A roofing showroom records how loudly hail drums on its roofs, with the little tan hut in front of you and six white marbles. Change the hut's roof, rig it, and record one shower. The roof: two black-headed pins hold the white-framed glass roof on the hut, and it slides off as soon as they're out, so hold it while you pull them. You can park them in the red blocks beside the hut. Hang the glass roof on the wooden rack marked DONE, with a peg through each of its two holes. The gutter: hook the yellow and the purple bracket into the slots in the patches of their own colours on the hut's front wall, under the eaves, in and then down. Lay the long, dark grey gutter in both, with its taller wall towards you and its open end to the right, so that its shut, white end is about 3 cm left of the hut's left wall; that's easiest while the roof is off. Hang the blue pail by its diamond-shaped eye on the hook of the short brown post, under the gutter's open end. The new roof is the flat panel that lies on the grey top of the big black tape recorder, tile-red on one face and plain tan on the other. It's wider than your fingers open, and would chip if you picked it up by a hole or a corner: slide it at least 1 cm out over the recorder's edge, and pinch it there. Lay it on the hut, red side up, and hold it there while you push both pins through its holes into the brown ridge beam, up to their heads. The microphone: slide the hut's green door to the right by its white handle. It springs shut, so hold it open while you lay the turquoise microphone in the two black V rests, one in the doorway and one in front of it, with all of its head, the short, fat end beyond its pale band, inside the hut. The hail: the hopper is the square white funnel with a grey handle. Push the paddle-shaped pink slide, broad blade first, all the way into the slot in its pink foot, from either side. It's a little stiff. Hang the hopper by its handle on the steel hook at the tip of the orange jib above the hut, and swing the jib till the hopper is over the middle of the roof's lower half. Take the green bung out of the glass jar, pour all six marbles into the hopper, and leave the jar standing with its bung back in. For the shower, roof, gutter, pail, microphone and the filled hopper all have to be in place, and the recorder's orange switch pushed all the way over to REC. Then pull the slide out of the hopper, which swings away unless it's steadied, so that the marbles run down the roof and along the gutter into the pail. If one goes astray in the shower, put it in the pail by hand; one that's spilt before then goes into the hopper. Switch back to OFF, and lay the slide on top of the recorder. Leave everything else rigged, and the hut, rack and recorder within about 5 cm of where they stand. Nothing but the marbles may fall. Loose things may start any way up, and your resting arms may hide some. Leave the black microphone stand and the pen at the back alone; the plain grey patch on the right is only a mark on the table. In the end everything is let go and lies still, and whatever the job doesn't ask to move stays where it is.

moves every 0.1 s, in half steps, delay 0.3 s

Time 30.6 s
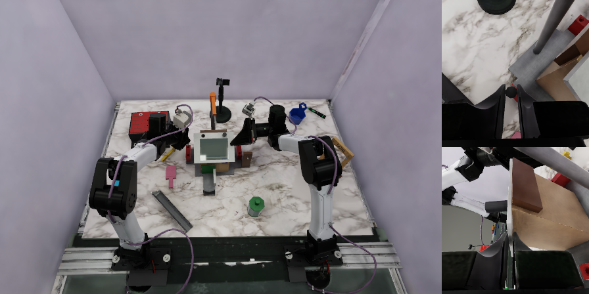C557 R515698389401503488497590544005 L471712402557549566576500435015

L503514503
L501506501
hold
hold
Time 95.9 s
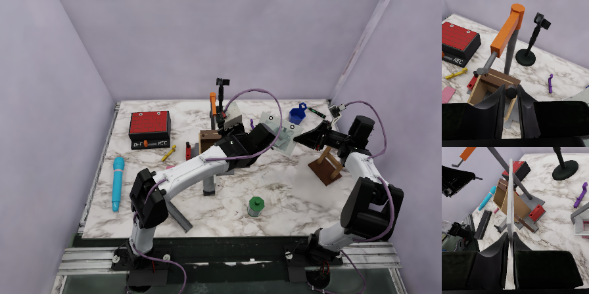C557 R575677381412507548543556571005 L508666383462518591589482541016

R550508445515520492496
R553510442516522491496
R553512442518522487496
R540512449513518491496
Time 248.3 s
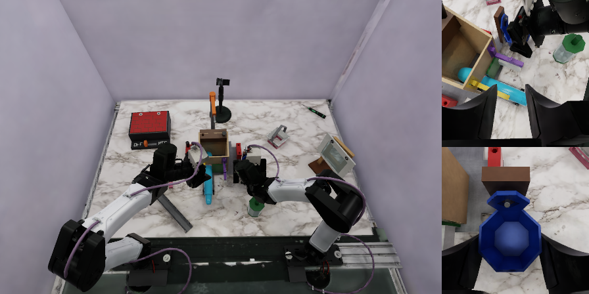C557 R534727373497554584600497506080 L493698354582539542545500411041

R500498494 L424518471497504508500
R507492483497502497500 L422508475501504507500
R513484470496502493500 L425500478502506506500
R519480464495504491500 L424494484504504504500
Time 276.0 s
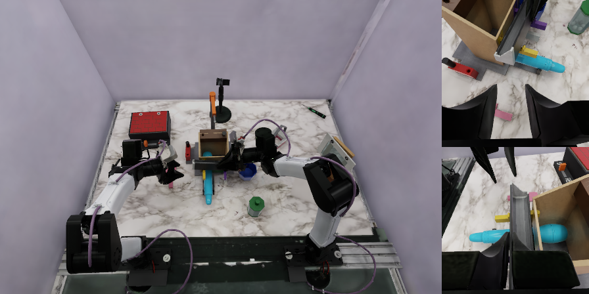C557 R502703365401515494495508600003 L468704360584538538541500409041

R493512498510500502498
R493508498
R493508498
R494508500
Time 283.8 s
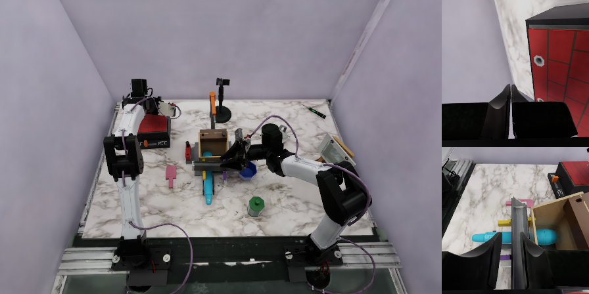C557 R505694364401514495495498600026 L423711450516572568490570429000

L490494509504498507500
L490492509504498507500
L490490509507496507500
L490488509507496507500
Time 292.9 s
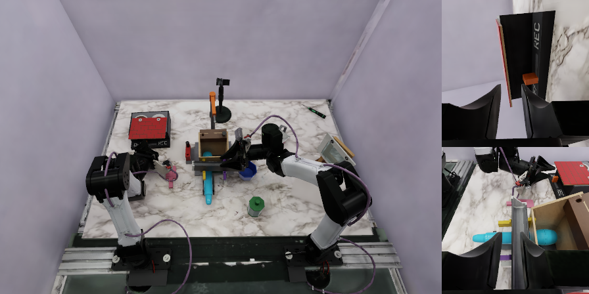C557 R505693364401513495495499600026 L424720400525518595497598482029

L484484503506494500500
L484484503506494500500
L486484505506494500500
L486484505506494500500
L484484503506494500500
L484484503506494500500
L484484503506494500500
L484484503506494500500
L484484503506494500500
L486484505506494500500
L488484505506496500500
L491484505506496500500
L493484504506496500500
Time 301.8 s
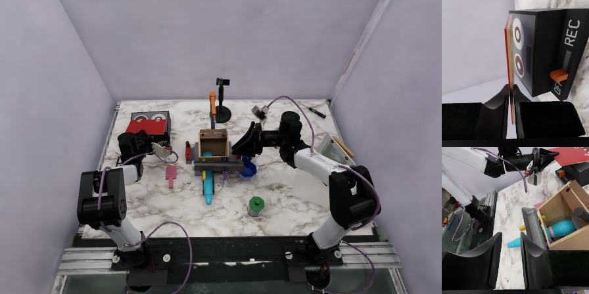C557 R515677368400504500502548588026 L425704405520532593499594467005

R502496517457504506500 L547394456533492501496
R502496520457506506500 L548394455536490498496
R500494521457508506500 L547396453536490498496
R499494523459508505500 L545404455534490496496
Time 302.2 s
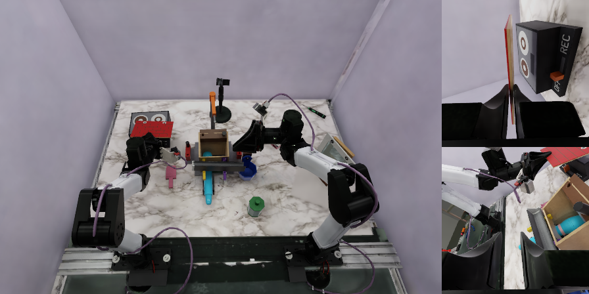C557 R516675370400502501502563577026 L435699396520532593495595469005

R498494525459508505500 L544404453536488495496
R498496528457508506500 L544402453536488492496
R498498528459510505500 L544404453536486492496
R498498528456512504500 L544404453535486491496
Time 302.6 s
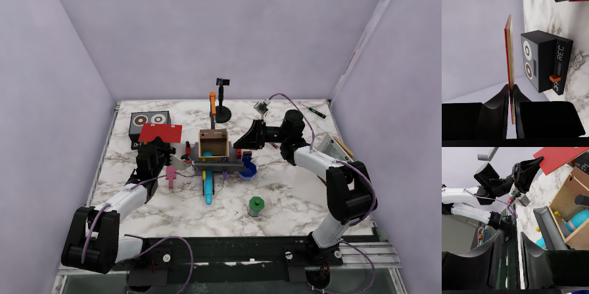C557 R517673371400500502502576565026 L446694388520529594491596472005

R498496528456512504500 L543404452535486488496
R500496530459512505500 L540408451533486486496
R501496531459510505500 L537400454535486482496
R501498531460510506500 L537392457535486477496
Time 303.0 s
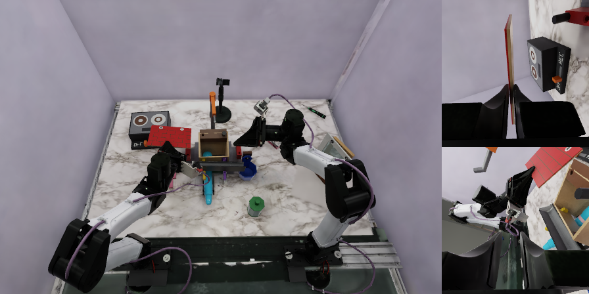C557 R517672372400499505502587549026 L457690379519525595486596477005

R501498531460510506500 L539386460536486474496
R500500527469510504500 L536388471534492472496
R500500524467510502500 L544388472534494470496
R500500524467508502500 L541388471533492468496
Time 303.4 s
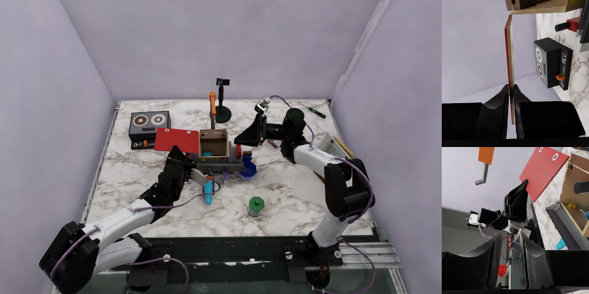C557 R517671374400499507501594533026 L466685371517521596482597482005

R503500524464508502500 L546392467532492467496
R503502524464508502500 L550396472529496466496
R500506521472506501500 L523404487526492466496
R502506520474506501500 L516408491525492465496
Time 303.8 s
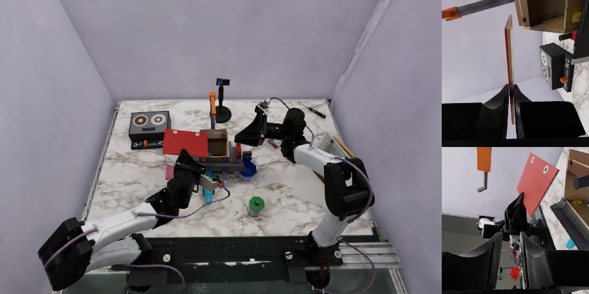C557 R518670375400498509500598521026 L475681365520516597481597487005

R500502518479506500500 L516410494524494463496
R503502519482506500500 L525414492522500465496
R502500517483506499500 L525414492521500463496
R503500516484506500500 L519414494521500463496
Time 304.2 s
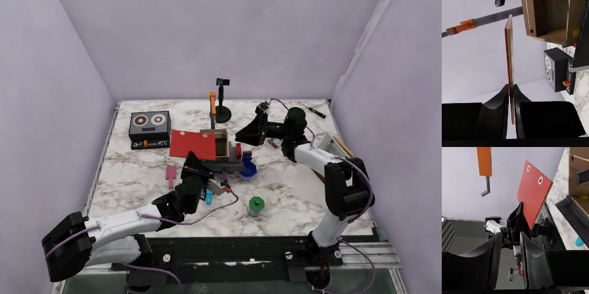C557 R518668376401498510499599512026 L481678361520514597481598490005

R502498514486506499500 L517416495521500463496
R502496514487506501500 L517420498519500464496
R502496511489506499500 L519420497519500464496
R502494511490506501500 L519420497519500464496
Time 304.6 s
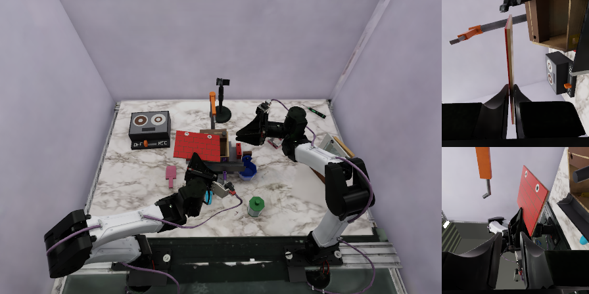C557 R519668376401499511499600507026 L484677359523512597481598492005

R502494511493506501500 L513420499518498463496
R501492510494506500500 L505420503518498463496
R501492510496506501500 L501422504518496463496
R501494510497506500500 L501424504516496464496
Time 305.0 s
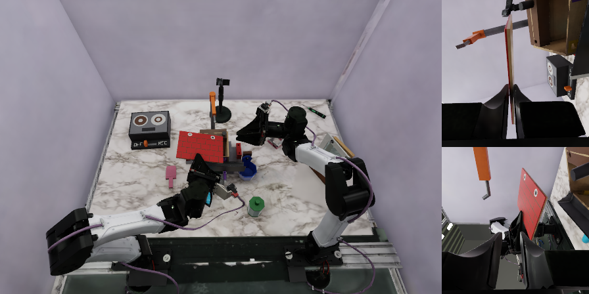C557 R519668377401499511500600503026 L487677358525512596481598493005

R501492510497506500500 L501424504516496464496
R501492510497506500500 L501424504516498464496
R501492510497506500500 L501426504518498466496
R501492510499506501500 L501428504518498466496
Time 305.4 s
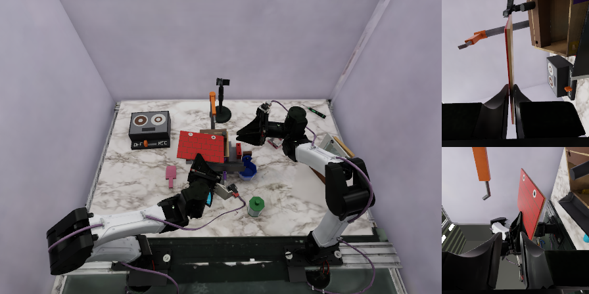C557 R519668377401499511500600502026 L487676358525511596482598493005

R501490510499506501500 L501428504518498466496
R501492510499506501500 L501428504516498464496
R501490510 L500430503516498467496
R501492510 L500430503516498467496
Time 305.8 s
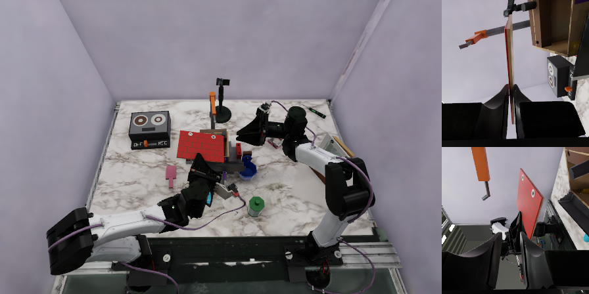C557 R519669377401500511500600501026 L487676358525511596482598493005

R501492510 L501430504516498467496
R501492510 L500430503516498467496
R501492510 L500430503516498467496
R501492510 L501430504516498467496
R499492508 L500430503516498467496
R500492506 L500430503516498467496
R500492503 L501430504516498467496
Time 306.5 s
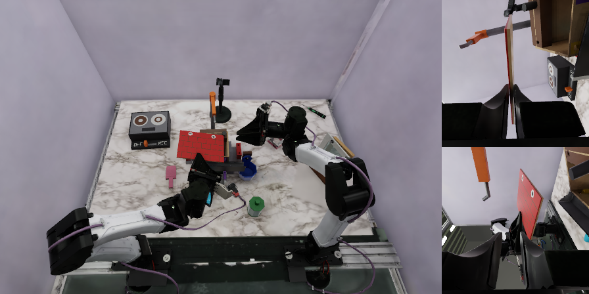C557 R519668377401500512500600501026 L487676358525511596483598494005

R500492503 L501430504516498467496
R500492500 L501430504516498467496
R500494500 L500430503516498467496
L500430503516498467496
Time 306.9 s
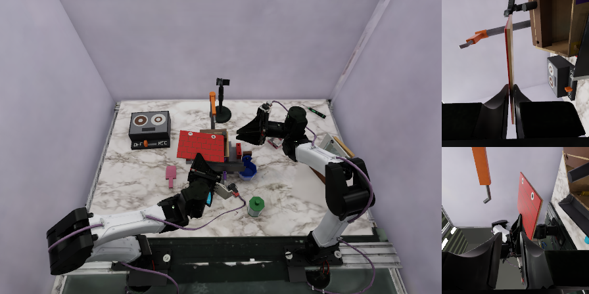C557 R519668378401500514499600500026 L487676358525511596483598494005

L500432503516498467496
L500434503515498468496
L500412503521498457496
L499388501526498445496
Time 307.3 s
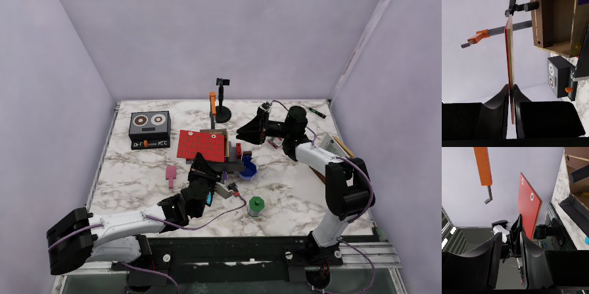C557 R519668378401499514499600500026 L488675358525510596484598494005

L499392501526498445496
L496404501524498452496
L494432500516498464496
L494450500511498477496
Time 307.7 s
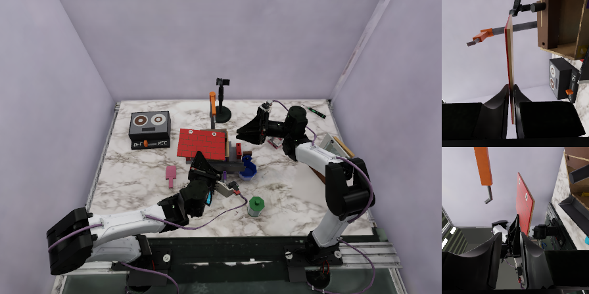C557 R519668378401499514499600501026 L488672358525506597489599497005

L494460500508498482496
L494466500508498485496
L497472500505498488496
L497474500505498488496
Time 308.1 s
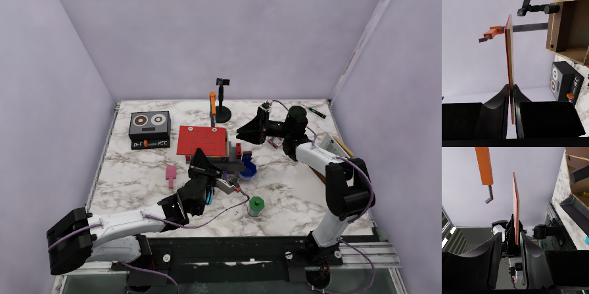C557 R519667378401499514499600501026 L488669358525502597494600499005

L497478500505500490496
L497474500507500486496
L497470500508500485496
L497466500508500482496
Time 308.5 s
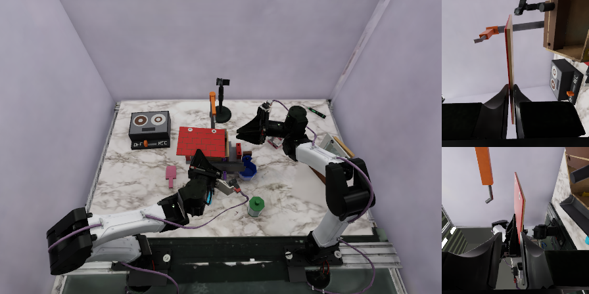C557 R519667378401499514499600501026 L488670358525505597491600498005

L500466500508500482496
L499466501508500482496
L500464500508500482496
L500464500510500481496
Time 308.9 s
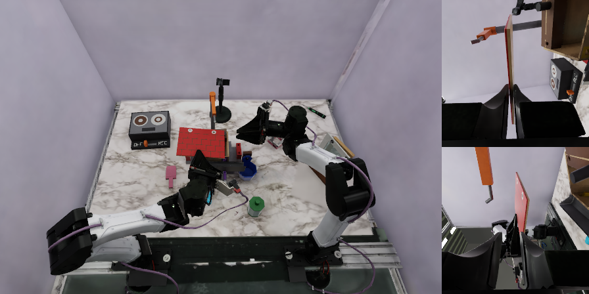C557 R519667378401499514499600501026 L488671358524506597489599497005

L500462500510500481496
L500462500510500481496
L500462500508500479496
L500462500508500479496
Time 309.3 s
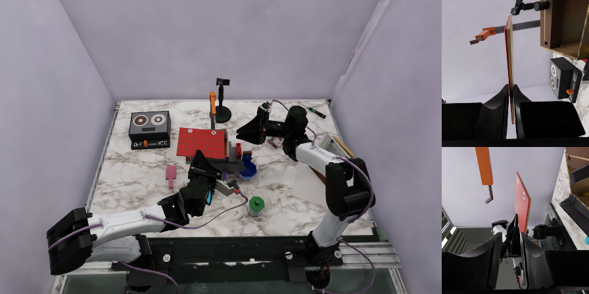C557 R519667378401499514499600501026 L488672358524507597488599496005

L500462500508500479496
L500460500510500478496
L500460500510500478496
L500458500510500478496
L500458500510500478496
L500458500510500478496
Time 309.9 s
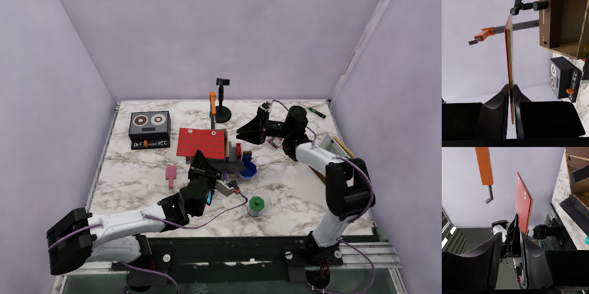C557 R519667378401499514499600501026 L488672358524507597487599496005

L500458500510500478496
L500458500510500478496
L500460500510500478496
L500460500510500478496
L500464500510500481496
L497468500507500483496
L497470500508500485496
L497472500507500486496
L499474501507500486496
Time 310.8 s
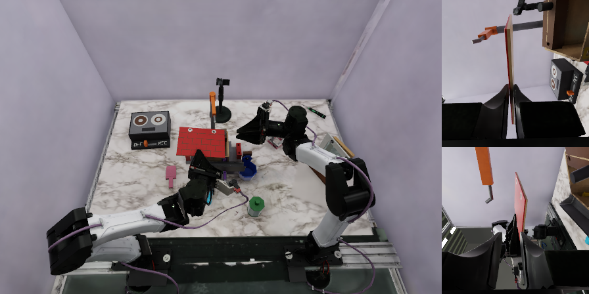C557 R519667378401499514499600501026 L488670358525505597490600497005

L497466500508500482496
L497458500511500477496
L497458500511500477496
L497462500510500478496
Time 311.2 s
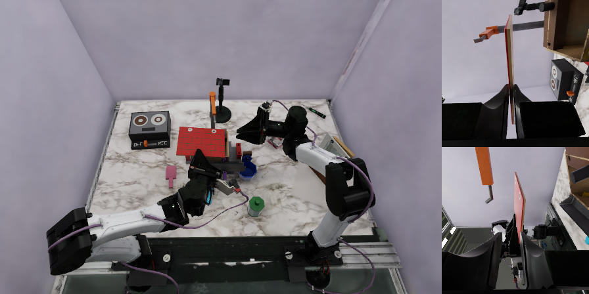C557 R519667378401499514499600501026 L488670358525504597491600498005

L497474500507500486496
L497484500502500493496
L497490500502500496496
L497488500
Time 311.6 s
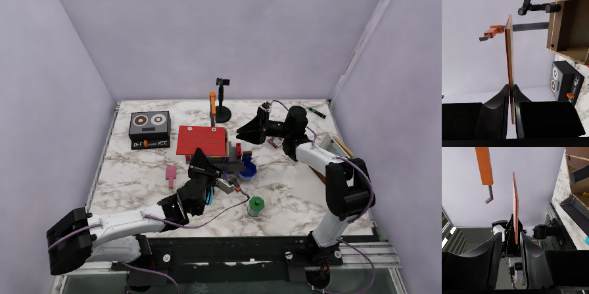C557 R519667378401499514499600501026 L488668358525501597495600500005

L497488500
L497486500
L497486500503500495496
L497486500503500495496
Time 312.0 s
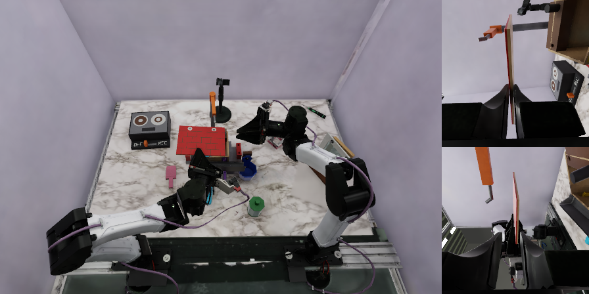C557 R519667378401499514499600501026 L488669358525502597494600499005

L497486500503500495496
L497486500503500495496
L497486500503500495496
L497486500503500495496
L500488500
L500490500
L501492501
L501492501
L501492501
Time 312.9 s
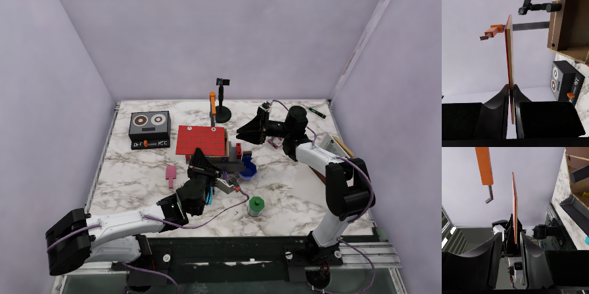C557 R519667378401499514499600501026 L488668358525501597495600500005

L501492501
L501492501
L501492501
L503494500
L503494500
L501494499
L500496500
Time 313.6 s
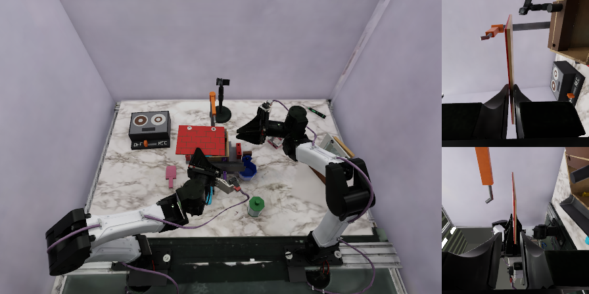C557 R519667378401499514499600501026 L488668358525501597496600500005

L500496500
L501496501
L501496501
L500496500
R480502496 L500496500
R459502493500500503500 L500496500
R447502491 L501496501
R440504489 L500496500
R445508492498500504500 L500496500
R463510501
R470516505
R471520507
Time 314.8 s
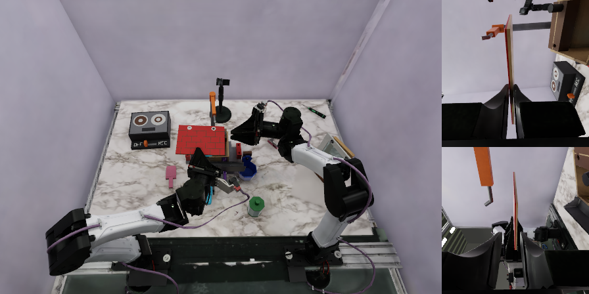C557 R513666376401498514498600502026 L488667358525501597496600500005

R469522504
R466520501
R467520499
R467520499496500501500
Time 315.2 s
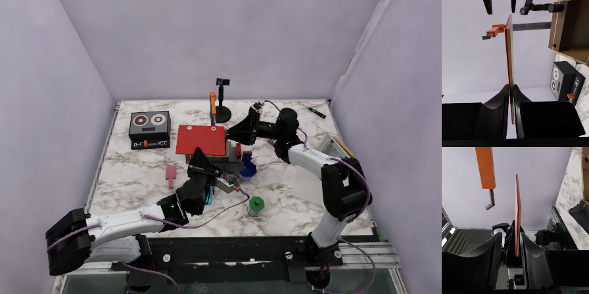C557 R510666376401496515497600503026 L488667358525500597496600500005

R472520501
R479522503
R484520503
R487520503
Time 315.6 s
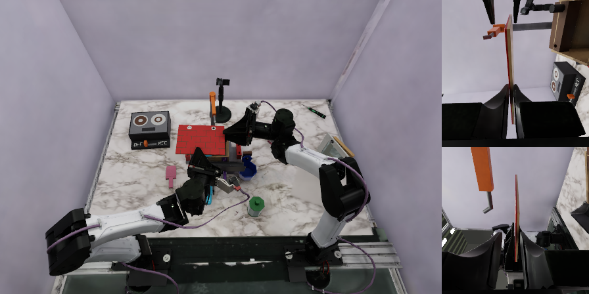C557 R507666376401496515496600503026 L488667358525500597497600501005

R487520501
R487520501
R487522501
R487520501
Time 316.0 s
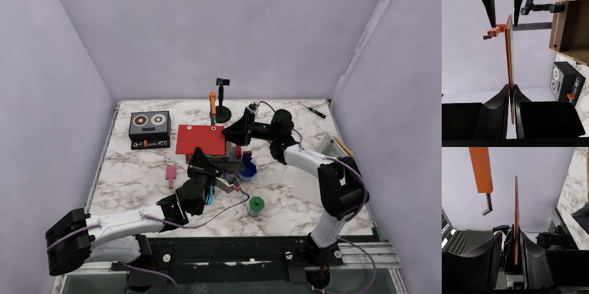C557 R506666376401495516496600503026 L488667358525500597497600501005

R487522501
R487522501
R487528503493498498500
R486534505492498497500
R486536505492498497500
R486534505492498497500
R486528502493498498500
R489516499496498498500
R490508495499498499500
R490508495
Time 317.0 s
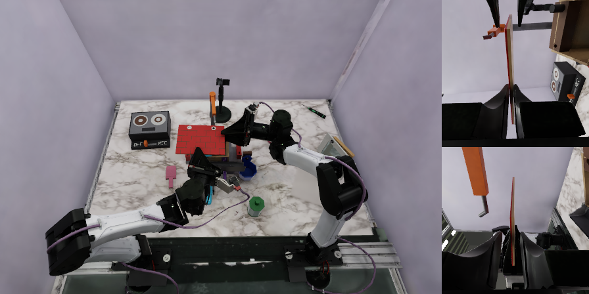C557 R506667377401496516496600501026 L488667358525500597497600501005

R490508495
R490508495
R490508495
R490508495
R492508497
R496508501
R498508504
R500508503
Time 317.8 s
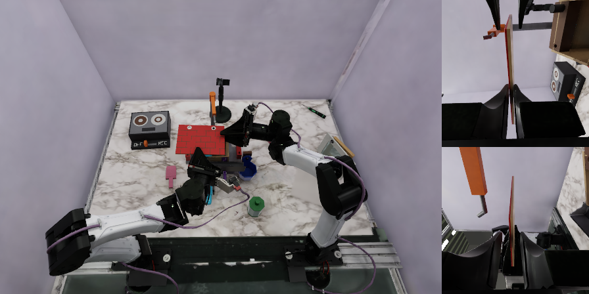C557 R505667376401496515496600501026 L488667358525500597497600501005

R500508503
R500510503
R500510503
R500510503
R500510503
R500510503
R500510503
R500508503
R500508503
R500506503
R500506503
R501504501
hold
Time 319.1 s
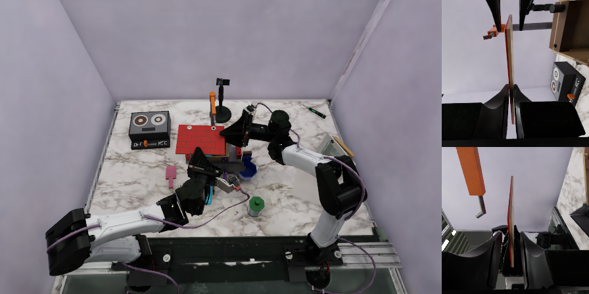C557 R505668376401496515496600500026 L488667358525500597497600501005

hold
hold
R501504501500500500474
R501502501500500500474
R501502501500500500483
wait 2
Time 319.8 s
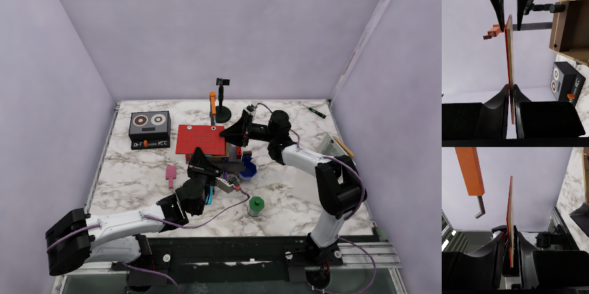C557 R505668376401497515497600500011 L488667358525500597497600501005

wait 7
L500500500500500500515
L500500500500500500515
L500500500500500500513
R500496497
R500494497
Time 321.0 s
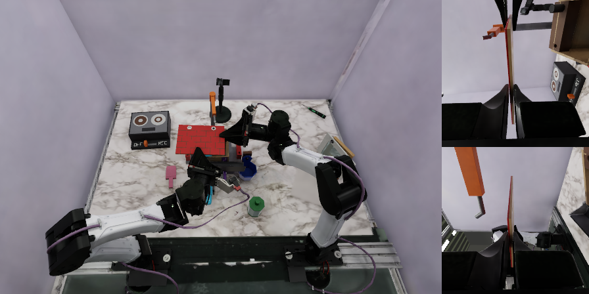C557 R504669376401497515497600500005 L488667358525500597497600501018

R500494497
R501494499
R501494499 L495504491499496501511
R501494499 L491504481499492501511
R501494499 L491504460499490501508
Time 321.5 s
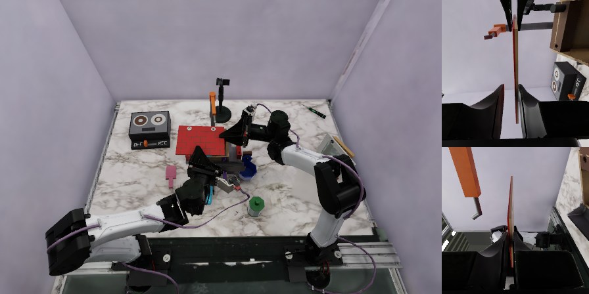C557 R504669376401497515497600500005 L488667358525500597497600501019

R501494499 L492508443497490503500
R501494499 L500518433495494507500
R500494500 L504526429494498511500
R500494500 L500530452495498512500
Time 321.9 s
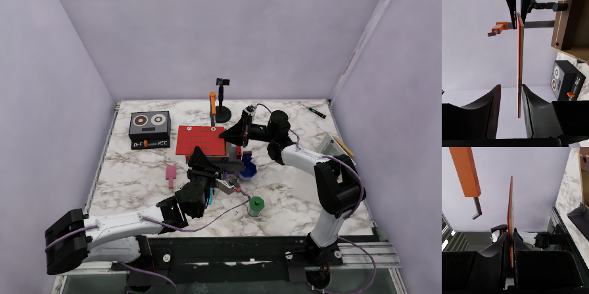C557 R504669376401497514497600500005 L488665355523499597498600502030

R500494500 L493536477495496515500
R526514499500504494496 L488538495495494515500
R550532496499504487496 L489538499495494515500
R556536494500504484496 L492536499495496515500
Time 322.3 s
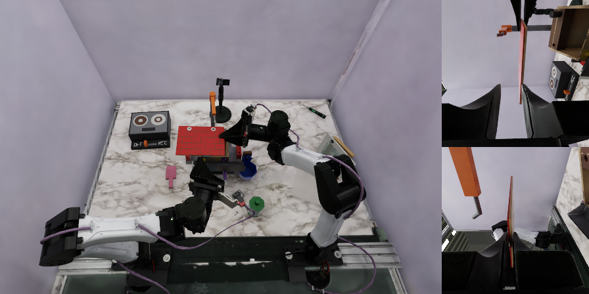C557 R504669376401497514497600500005 L490664345526498597500600502030

R574528496504506483496 L507536502489502521500
R581508495511506485496 L522536504484510525500
R584500490514506485496 L532534506481514527500
R588494494516508485496 L534536518477514531500
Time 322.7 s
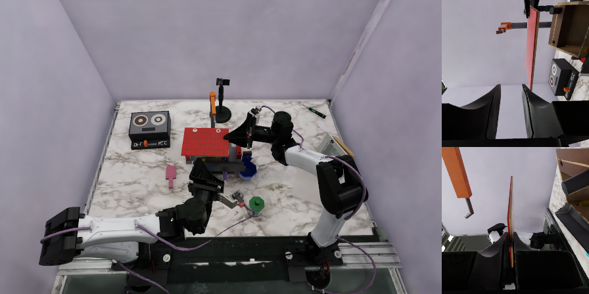C557 R510674378402503519502600499005 L489664344524499597499600501030

R590492496518506484496 L531550529474512537500
R588492497519506486496 L527562537470510545500
R588490500519506486496 L527568540470510548500
R586484501521506484496 L524564540469510549500
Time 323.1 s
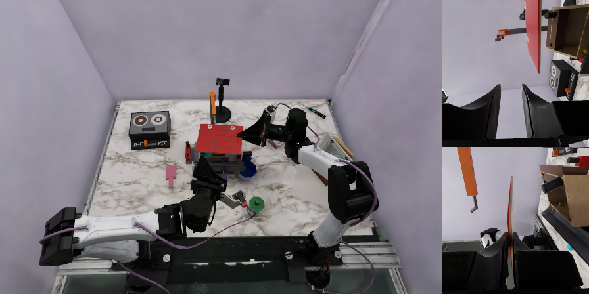C557 R523674382404508528510599506005 L492663346527506596493600496030

R584478501522506486496 L522560540469510546500
R585472502524506484496 L519556539469510546500
R585472502524506484496 L516556536469510546500
R585474502522506486496 L515558535470510548500
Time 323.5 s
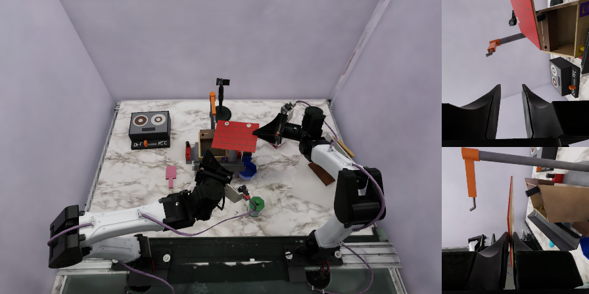C557 R538676386408514538519598511005 L496666353528520594477596486030

R583482504519506486496 L514558533471510549500
R581486504518506487496 L511558533471508549500
R578488506516506488496 L509556535470508548500
R550486499512500492496 L503552521475506538500
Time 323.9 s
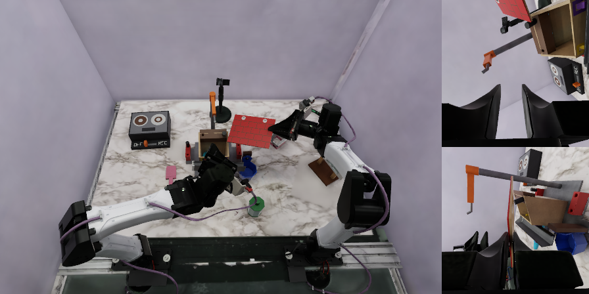C557 R553676391414518548529594518005 L499667359526533591463590478030

R543480500512500495496 L503554527472506544500
R538474504513500497496 L505558533467508550500
R528476502510498499496 L508558549462508557500
R519480497507496502496 L505564551458508561500
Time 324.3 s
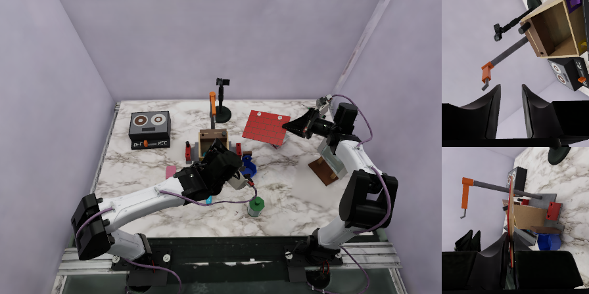C557 R566676394420520557538590521005 L501669365522545587450582471030

R503486492503492503496 L499568544456508565500
R494490490501490504496 L498570540455510567500
R494490490501490504496 L492570536453508568500
R494488490500490506496 L485568532455508567500
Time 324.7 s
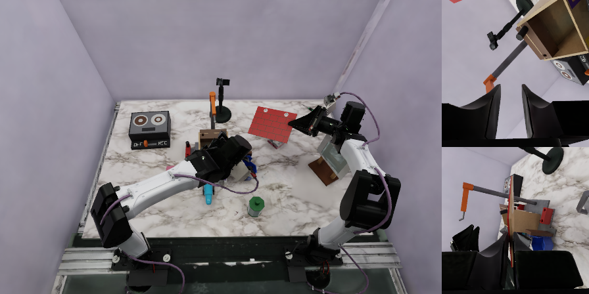C557 R570674396423520561542588524005 L504670375515557581436568463030

R494488490500490506496 L478564517460506557500
R494488490501490504496 L478558506467504548500
R492486488501490504496 L480552499474504537500
R492486488501490504496 L487544501478502530500
